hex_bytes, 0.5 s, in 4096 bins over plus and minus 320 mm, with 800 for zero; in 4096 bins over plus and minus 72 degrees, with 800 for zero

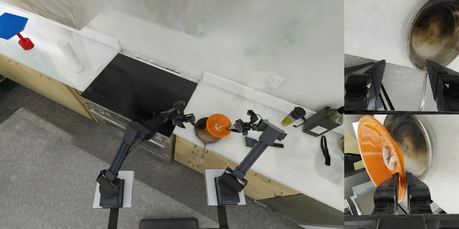R 391 1089 488, -75 62 24, 59 79 -18, 10. L 134 1102 513, 48 88 1, 88 -48 5, 64. Camera 1205, 1 88 48, 100 -2 0

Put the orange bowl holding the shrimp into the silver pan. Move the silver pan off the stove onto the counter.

7EE7E38DA7D17F9800E028038007328077F780000F
